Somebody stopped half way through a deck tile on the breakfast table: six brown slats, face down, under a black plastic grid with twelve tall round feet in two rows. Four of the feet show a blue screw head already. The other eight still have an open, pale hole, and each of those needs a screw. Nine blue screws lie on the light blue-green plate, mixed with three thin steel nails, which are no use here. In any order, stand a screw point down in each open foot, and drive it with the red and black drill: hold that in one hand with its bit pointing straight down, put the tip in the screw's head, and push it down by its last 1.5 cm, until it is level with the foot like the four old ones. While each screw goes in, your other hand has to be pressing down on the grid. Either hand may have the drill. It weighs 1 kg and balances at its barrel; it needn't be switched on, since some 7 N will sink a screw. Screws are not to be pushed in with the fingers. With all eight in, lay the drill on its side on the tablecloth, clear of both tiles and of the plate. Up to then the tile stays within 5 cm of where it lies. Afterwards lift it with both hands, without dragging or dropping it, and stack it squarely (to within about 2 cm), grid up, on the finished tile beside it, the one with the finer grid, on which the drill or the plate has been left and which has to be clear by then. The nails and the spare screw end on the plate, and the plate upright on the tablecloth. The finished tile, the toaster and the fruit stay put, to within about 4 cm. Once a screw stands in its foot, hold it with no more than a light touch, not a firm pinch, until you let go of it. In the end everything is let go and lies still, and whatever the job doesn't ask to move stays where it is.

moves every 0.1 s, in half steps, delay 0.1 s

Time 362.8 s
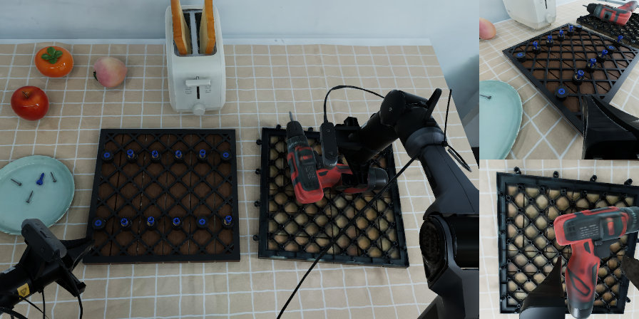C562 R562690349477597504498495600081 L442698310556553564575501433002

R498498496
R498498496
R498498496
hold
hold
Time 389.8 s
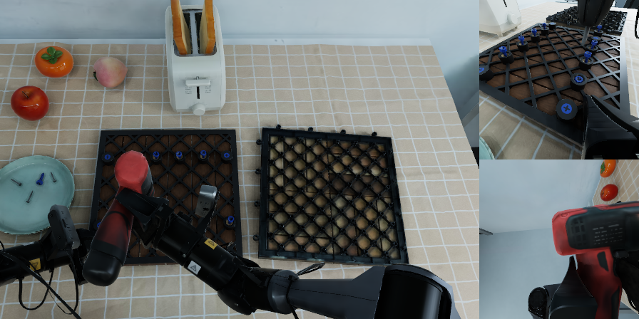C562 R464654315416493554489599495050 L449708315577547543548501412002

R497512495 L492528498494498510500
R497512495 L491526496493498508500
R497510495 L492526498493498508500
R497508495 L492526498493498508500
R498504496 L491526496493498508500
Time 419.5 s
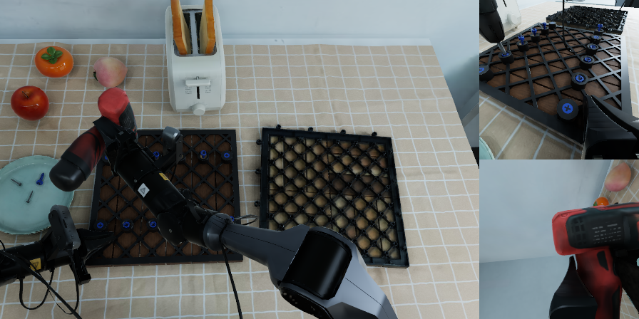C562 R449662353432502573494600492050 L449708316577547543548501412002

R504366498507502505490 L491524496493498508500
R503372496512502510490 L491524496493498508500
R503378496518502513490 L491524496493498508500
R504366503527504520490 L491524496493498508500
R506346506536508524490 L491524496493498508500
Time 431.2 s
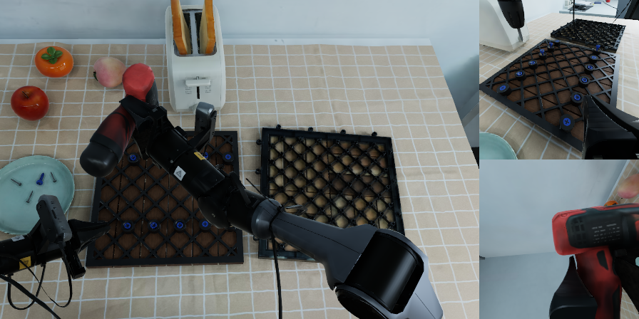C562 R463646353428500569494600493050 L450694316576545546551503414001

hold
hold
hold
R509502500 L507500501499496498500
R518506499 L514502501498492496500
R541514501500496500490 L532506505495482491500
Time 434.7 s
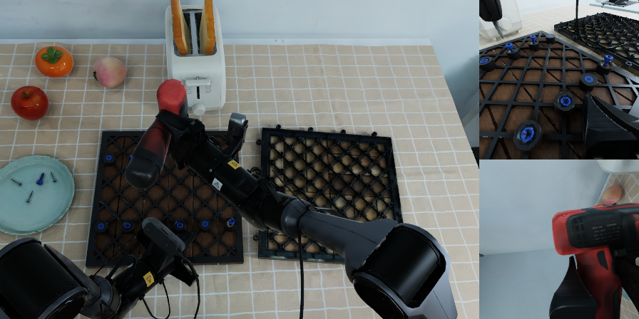C562 R477655353424502565495600492050 L490708318556548568577500436001

L493524490492500506500
L493524490492500506500
L493524490492500506500
L493524490492500506500
L493524490492500506500
L493524490492500506500
L493524490492500506500
R504502498 L493524490492500506500
R504506495 L493524490492500506500
R507514496 L493522490492500506500
R509520495 L493524490492500506500
R507522496 L493524490493500508500
R505522497 L493524490492500506500
R508560498487502489490 L493524490492502506500
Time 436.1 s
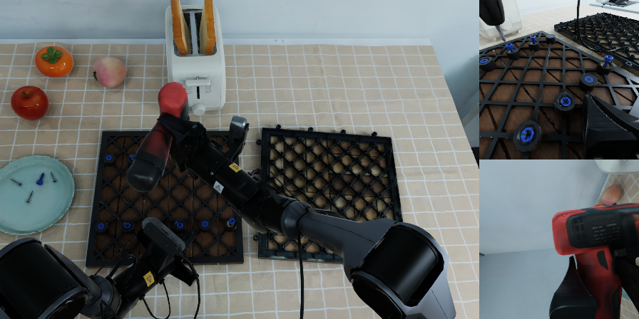C562 R477657352424501565495600492050 L490708318556548568577500437001

R511596499475502479490 L493524490492502506500
R514614497470502473490 L493524490492500506500
R516636496462504468490 L493524490492500506500
R516634496463504470490 L493524490492500506500
R518626495467504472490 L493524490492502506500
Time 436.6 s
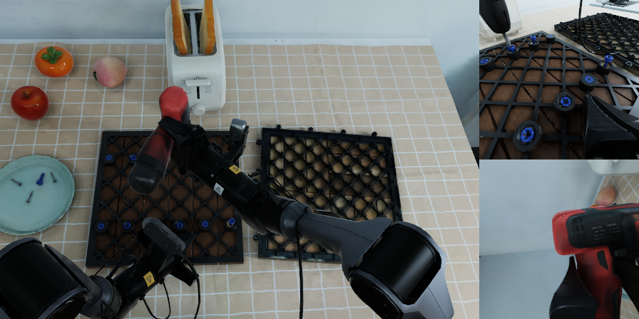C562 R477660352424505565498599490050 L490708318556548568577501437001

R517622493468504474490 L493524490492502506500
R517624493468504474490 L493524490492500506500
R517618493471502475490 L493522490492500506500
R515612494473502478490 L493524490493500508500
R513604495476502481490 L493524490493502508500
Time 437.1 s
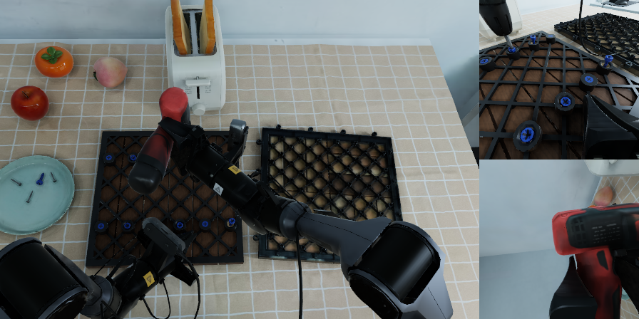C562 R477661352424505565497599490050 L490708318556548568577501437001

R514596497479502482490 L493524490492502506500
R514588497481502485490 L493524490492502506500
R512580498484502486490 L493524490492500506500
R512574498484502488490 L493524490492502506500
R511566499485502490490 L493524490492500506500
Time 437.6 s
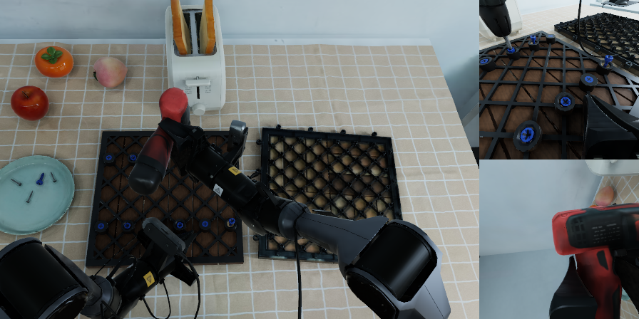C562 R477661352424503565497600491050 L490708318555548568577501437001

R511556499489500492490 L493524490492502506500
R509546500492500493490 L493524490492500506500
R509536500494500497490 L493524490492502506500
R506524499496500497490 L493524490492500506500
R506524499494500497490 L493524490492502506500
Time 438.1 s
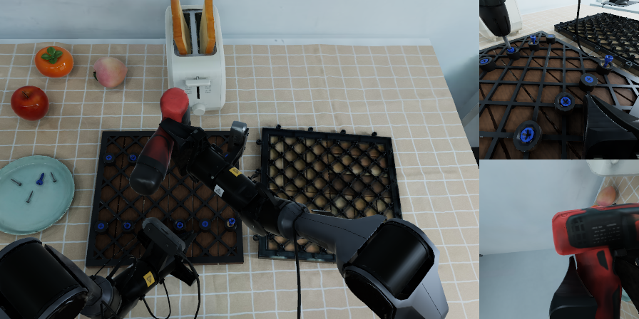C562 R477661352424501565495600492050 L490708318555548568577501437001

R506526499494500497490 L493524490492500506500
R506526499494500497490 L493524490492502506500
R506526499494500497490 L491524491492500506500
R506526499494500497490 L493524490492502506500
R506526499494500497490 L493524490492502506500
R504526500494500497490 L493524490492500506500
R503524501494500494490 L494524489492502506500
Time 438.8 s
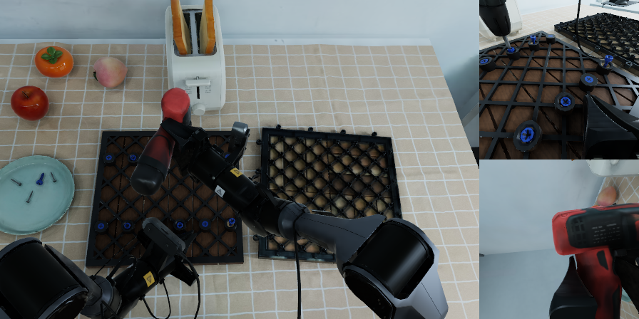C562 R478661352424500565494600493050 L490708318556548568577501437001

R502524499494500494490 L493524490492502506500
R502522499494500494490 L493524490492502506500
R502522499494500494490 L493524490493502508500
R502520499495500496490 L494524489493502508500
R502520499495500496490 L494524489492502506500
R502518499495502496490 L493524490492500506500
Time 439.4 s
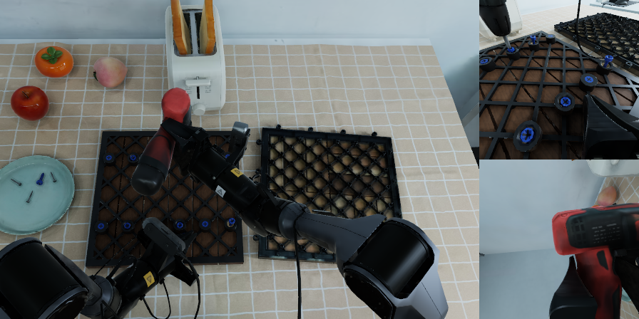C562 R478661352424500565494600493050 L490708318556548568577501437001

R502518499495502496490 L493524490492500506500
R502518499495500496490 L491524491492500506500
R500516500 L493524490492502506500
R500516500 L493524490492502506500
R500516500 L493524490492500506500
R502514499 L493524490492500506500
R502514499 L493524490492500506500
R500514500 L493524490492502506500
R500508500 L493524490492502506500
R501504502 L493524490492502506500
R501504502 L493524490492500506500
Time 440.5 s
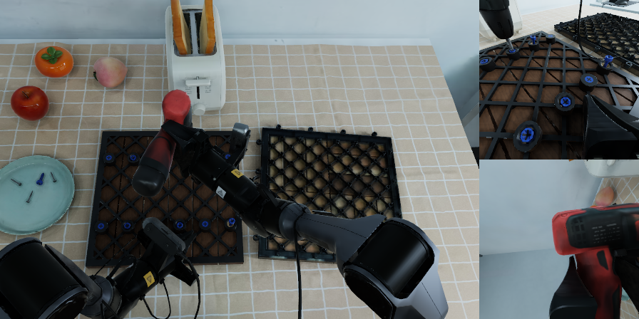C562 R478662352424502565495600492050 L490708318556548568577501437001

R501504502 L493524490492502506500
R500504500 L493524490492502506500
R500504500 L493524490492502506500
R501504502 L494524489492502506500
R501504502 L494524489492502506500
R501504502 L494524489492502506500
R501504502 L493524490493502508500
L493524490493500508500
R498470501 L493524490492500506500
R498436501501500502490 L493524490492502506500
R498402501 L493524490492502506500
R498368496508500507490 L493524490492500506500
R498374496513500511490 L493524490492500506500
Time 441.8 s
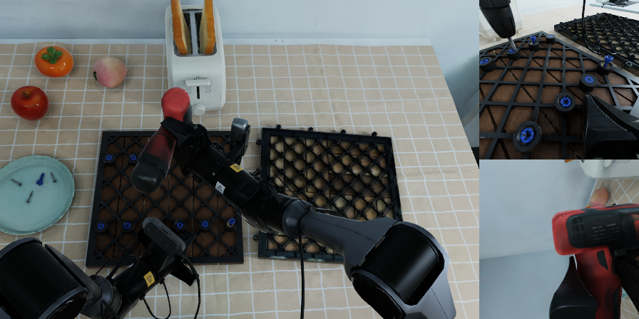C562 R478661353425510565501599485050 L490708318556548568577501437001

R495380496520498516490 L493524490492500506500
R489364497532496526490 L493524490492500506500
R486354496536496529490 L493524490492500506500
R486354496536496529490 L493524490492502506500
R486354496536496529490 L493524490492500506500
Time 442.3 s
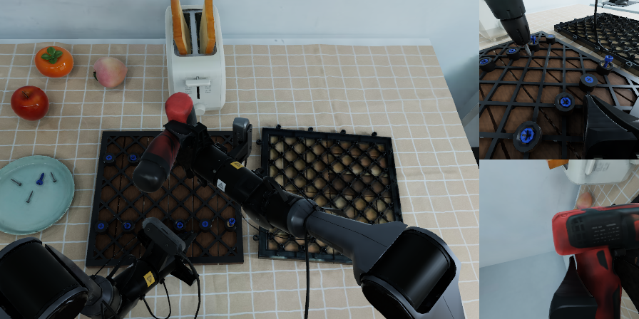C562 R480664353427521565507597476050 L490708318556548568577501437001

R486364496536496529490 L493524490492500506500
R488388495531496524490 L491524491492500506500
R492422493524496519490 L493524490492502506500
R497460495513498511490 L493524490492500506500
R504490498506500506490 L493524490492500506500
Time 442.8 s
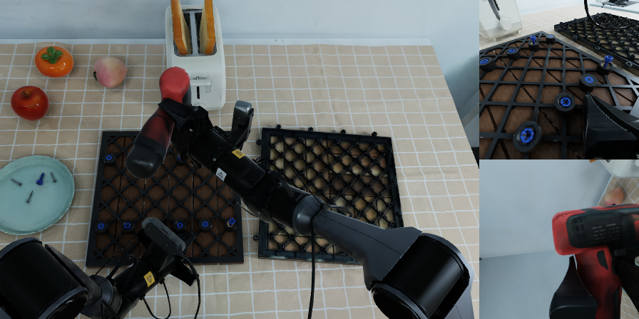C562 R478647353425504566496599490050 L490708318556548568577501437001

R506508499501504502490 L491524491492500506500
R526520502498514501490 L493524490492502506500
R544532506497522499490 L493524490492500506500
R558538510496528500490 L493524490492500506500
R558538512497530499490 L491524491492500506500
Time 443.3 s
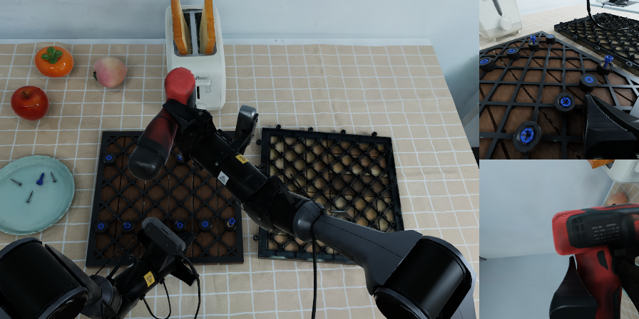C562 R483649353430502572495600492050 L490708318556548568577501437001

R544536510499522498490 L493524490492502506500
R528534505499514498490 L493524490493502508500
R511530499 L493524490492500506500
R503530496 L491524491492500506500
R500530496 L493524490492500506500
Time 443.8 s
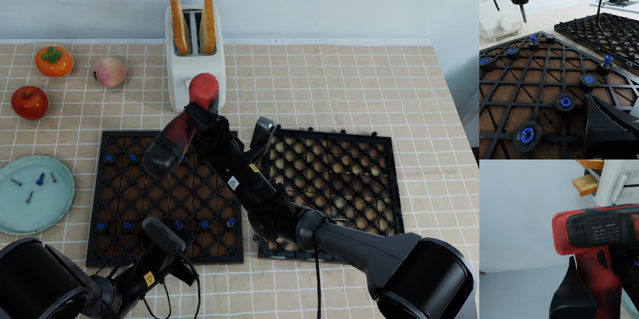C562 R489652355439502579493599493050 L490708318556548568577501437001

R501530497 L493524490492500506500
R499528498 L493524490492502506500
R499526498 L493524490492500506500
R499524498 L493524490492500506500
R499524498 L491524491492500506500
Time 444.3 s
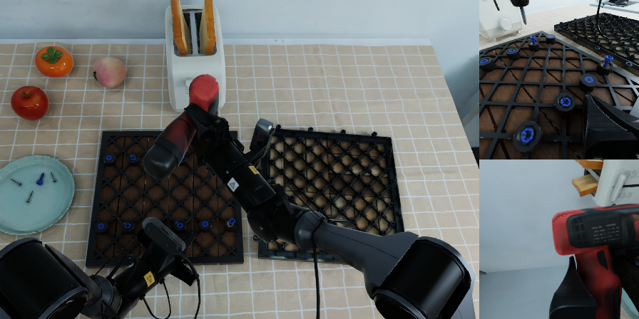C562 R489653355439501579493600493050 L490708318556548568577501437001

R501520497 L493524490492502506500
R499516498 L493524490492500506500
R499508498 L493524490492500506500
L491524491492500506500
L493524490492502506500
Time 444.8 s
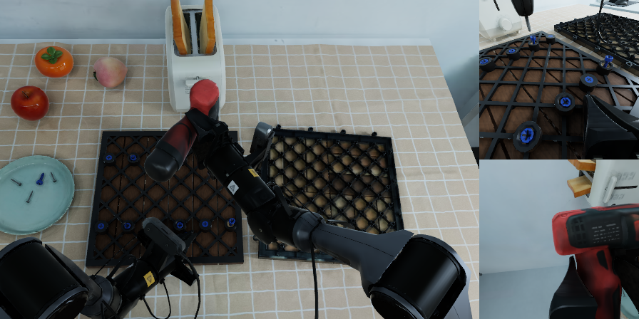C562 R489656355439504579495600492050 L490708318556548568577501437001

R499496498 L493524490492500506500
L493524490492500506500
L491524491492500506500
R504502498 L493524490492502506500
R505506497 L493524490492502506500
R507512496 L493524490492500506500
R506516499 L493524490493500508500
R504516500 L491524491493500508500
R503518501 L493524490492500506500
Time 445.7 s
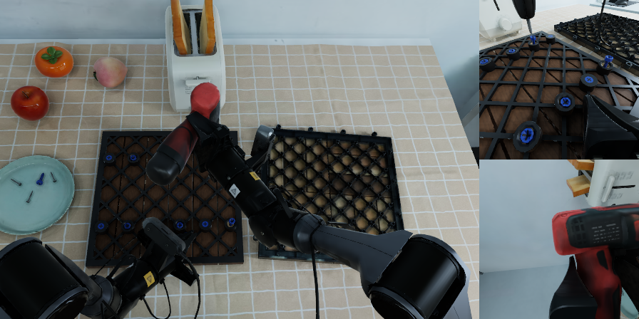C562 R490657354438503579494600492050 L490708318556548568577501437001

R502560499485500490490 L493524490492502506500
R503600496469500480490 L493524490492502506500
R505612493465500478490 L493524490492500506500
R506628490462498475490 L493524490492500506500
R509624491462500475490 L491524491492500506500
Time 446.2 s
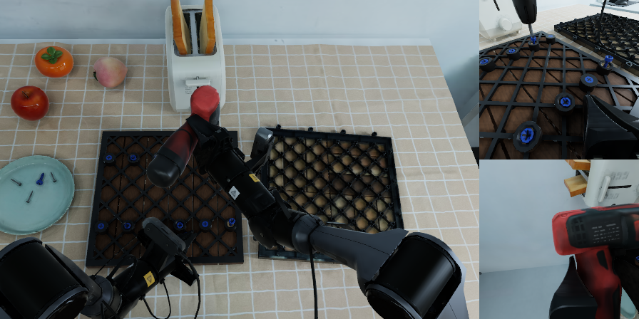C562 R490659354438504578495600491050 L490708318556548568577501437001

R509620491463500477490 L493524490492500506500
R509618491464500479490 L493524490492500506500
R511618492464500479490 L493524490492502506500
R510612493467502481490 L493524490492502506500
R508604494471502484490 L493524490492500506500
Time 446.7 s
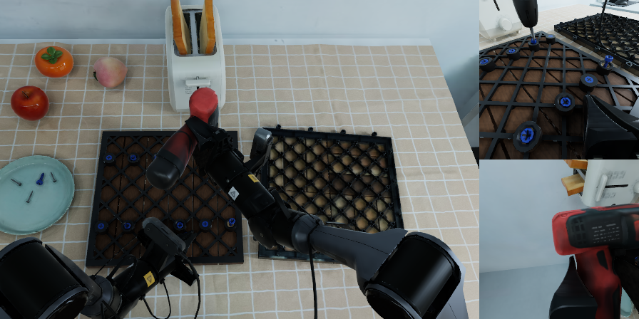C562 R489660353437506578497599490050 L490708318556548568577501437001

R509598495474502485490 L493524490492500506500
R511588499476502488490 L491524491492500506500
R512582501478502489490 L493524490492502506500
R509574500481502490490 L493524490492500506500
R507568501484502491490 L493524490492500506500
